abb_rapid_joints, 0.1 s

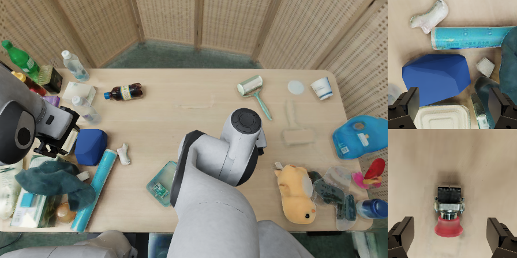R joints -46 -31 76 -164 54 144 16, 325 -156 93, 3 -1 -100, -99 -15 -3, 66. L joints 2 -36 12 -159 9 122 70, 325 333 245, -1 1 -100, -95 30 1, 63. Camera 114 -36 884, 36 0 -93, 1 -100 0
T_ROB_R: MoveAbsJ [-46.4,-30.7,75.8,-164.3,54.3,144.2,16.0], vmax, fine, tool0;
T_ROB_R: g_MoveTo 66.2;
T_ROB_L: MoveAbsJ [1.9,-36.2,12.2,-158.6,8.9,122.1,69.9], vmax, fine, tool0;
T_ROB_L: g_MoveTo 63.5;

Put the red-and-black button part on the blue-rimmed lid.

T_ROB_R: MoveAbsJ [-50.1,-28.2,78.0,-162.9,52.7,144.4,17.1], vmax, fine, tool0;
T_ROB_R: g_MoveTo 66.4;
T_ROB_L: g_MoveTo 63.4;
